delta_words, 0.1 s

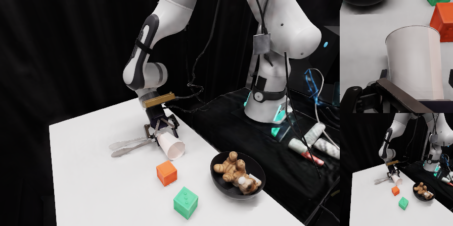R -20 513 520, 38 67 -64, -86 0 -51, 83. Camera 556, -2 57 82, 100 3 0

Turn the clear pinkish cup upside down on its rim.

R right 2 down 1 away 1 tipaway 0
